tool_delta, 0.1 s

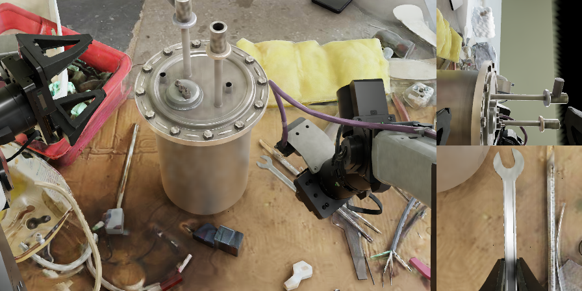R 130 728 439, -33 89 30, 75 6 66, 9. L -160 516 487, 79 0 62, -1 -100 3, 89. Camera 784, 0 81 59, 100 0 0

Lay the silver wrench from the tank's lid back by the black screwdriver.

R500510518494506499491 L500500500500500500501
